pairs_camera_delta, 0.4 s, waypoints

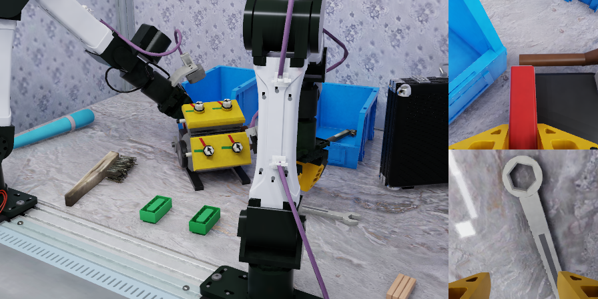R 131 71 1015, 0 94 34, 70 -24 67, 45. L -69 -81 1285, 74 52 43, 26 37 -89, 16. Camera 513, -1 -92 -39

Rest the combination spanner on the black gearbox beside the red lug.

R: position x=-6 y=-15 z=+6 rotation rx=+2.0 ry=-17.3 rz=-7.5 grip=+1 | L: position x=+0 y=+0 z=+1 rotation rx=-0.5 ry=+0.1 rz=+0.4 grip=-16
